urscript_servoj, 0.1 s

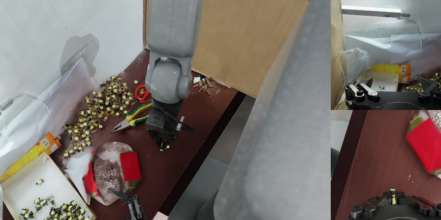R joints 36 72 -120 115 76 -26 5, 260 -50 33, -4 17 -98, 99 15 -1, 8. L joints 124 -69 -30 -135 -7 -1 -8, 292 191 218, 94 -15 -31, -16 -99 -2, 89. Camera 122 195 842, 21 -40 -89, -89 -46 0
servoj([0.6219, 1.2594, -2.0865, 2.0110, 1.3284, -0.4548, 0.0955]) # right
rq_move(231) # right
servoj([2.1709, -1.2124, -0.5174, -2.3612, -0.1260, -0.0130, -0.1315]) # left
rq_move(0) # left

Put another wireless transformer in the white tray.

servoj([0.7091, 1.2901, -2.0684, 2.0337, 1.3923, -0.4533, 0.0613]) # right
rq_move(254) # right
